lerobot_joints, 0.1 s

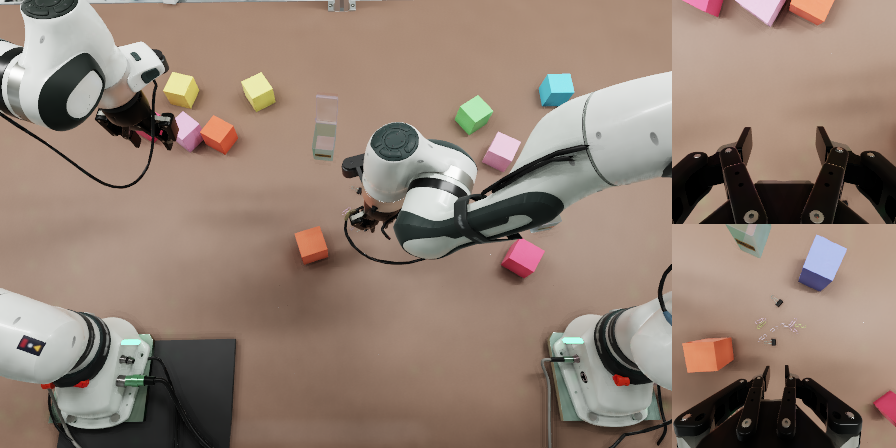R joints 31 15 29 -132 -13 144 54, 255 -67 98, 0 0 -100, 27 -96 0, 28. L joints -19 -22 -1 -148 0 126 -14, 380 391 241, 0 0 -100, -12 -99 0, 63. Camera -95 17 1036, 35 1 -94, 0 -100 -1
{"right_j1.pos": 30.6, "right_j2.pos": 14.8, "right_j3.pos": 29.5, "right_j4.pos": -131.9, "right_j5.pos": -12.6, "right_j6.pos": 144.4, "right_j7.pos": 54.1, "right_grip.pos": 32, "left_j1.pos": -19.3, "left_j2.pos": -22.1, "left_j3.pos": -1.2, "left_j4.pos": -148.5, "left_j5.pos": 0.2, "left_j6.pos": 126.5, "left_j7.pos": -14.1, "left_grip.pos": 71}

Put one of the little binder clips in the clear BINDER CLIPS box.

{"right_j1.pos": 29.0, "right_j2.pos": 17.2, "right_j3.pos": 29.5, "right_j4.pos": -128.6, "right_j5.pos": -14.1, "right_j6.pos": 143.0, "right_j7.pos": 45.3, "right_grip.pos": 38, "left_j1.pos": -19.3, "left_j2.pos": -22.1, "left_j3.pos": -1.2, "left_j4.pos": -148.5, "left_j5.pos": 0.2, "left_j6.pos": 126.5, "left_j7.pos": -14.1, "left_grip.pos": 70}
